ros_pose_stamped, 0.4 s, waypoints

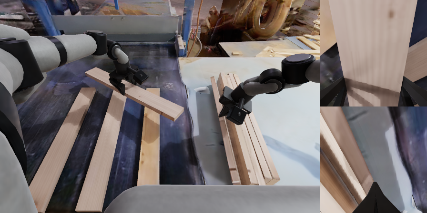R 449 -162 74, 6 34 -94, 40 85 34, 0. L 594 196 75, 1 -6 -100, -81 59 -4, 67. Base. Camera 64 60 505, 70 0 -71, 0 -100 0
right_pose: {position: {x: 0.4488, y: -0.1625, z: 0.0738}, orientation: {x: -0.205, y: -0.963, z: -0.175, w: 0.005}}
right_gripper: {position: 0.0000}
left_pose: {position: {x: 0.5939, y: 0.1963, z: 0.0751}, orientation: {x: 0.454, y: -0.891, z: 0.030, w: 0.011}}
left_gripper: {position: 0.0669}
base: {forward: 0.0000, left: 0.0000, turn_left: 0.000}

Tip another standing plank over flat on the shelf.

right_pose: {position: {x: 0.4493, y: -0.1439, z: 0.0993}, orientation: {x: -0.211, y: -0.962, z: -0.171, w: 0.018}}
left_pose: {position: {x: 0.6073, y: 0.2246, z: 0.0690}, orientation: {x: 0.558, y: -0.829, z: 0.024, w: 0.001}}
left_gripper: {position: 0.0262}
base: {forward: 0.0000, left: 0.0000, turn_left: 0.003}
